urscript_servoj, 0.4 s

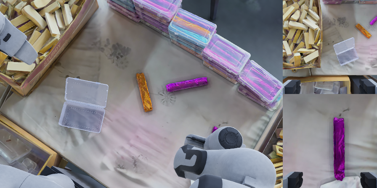R joints 8 31 2 -145 -5 175 46, 421 -143 130, -1 1 -100, 25 -97 -1, 77. L joints 14 -30 28 -145 13 119 77, 296 505 484, 4 -1 -100, 0 -100 1, 78. Camera 168 -11 1355, 23 15 -96, 54 -84 0
servoj([0.1483, 0.5351, 0.0335, -2.5318, -0.0850, 3.0564, 0.7962]) # right
rq_move(3) # right
servoj([0.2384, -0.5167, 0.4863, -2.5276, 0.2283, 2.0805, 1.3496]) # left
rq_move(0) # left

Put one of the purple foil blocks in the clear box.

servoj([0.1742, 0.6660, 0.0093, -2.4511, -0.0915, 3.1115, 0.8031]) # right
rq_move(0) # right
servoj([0.2367, -0.4366, 0.5128, -2.4656, 0.2364, 2.0731, 1.3998]) # left
